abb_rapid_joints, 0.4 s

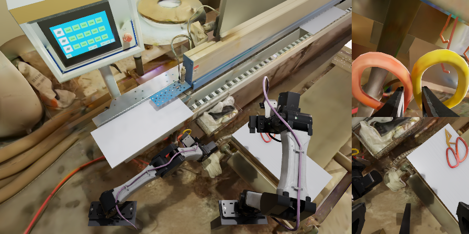R joints -14 74 91 -78 -7 -11, 277 -348 424, 48 0 -88, -2 -100 -1, 90. L joints -58 169 125 -33 -75 -103, 417 -51 63, 85 47 -24, 53 -73 43, 17. Camera -137 14 1123, 55 -1 -84, -1 -100 0
T_ROB_R: MoveAbsJ [-13.9,74.5,90.7,-78.4,-6.7,-11.0], vmax, fine, tool0;
T_ROB_R: g_MoveTo 89.6;
T_ROB_L: MoveAbsJ [-57.8,169.3,124.7,-33.1,-75.4,-103.4], vmax, fine, tool0;
T_ROB_L: g_MoveTo 17.1;

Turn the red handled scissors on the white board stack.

T_ROB_L: MoveAbsJ [-57.9,168.7,122.6,-30.8,-75.2,-101.7], vmax, fine, tool0;
T_ROB_L: g_MoveTo 31.5;
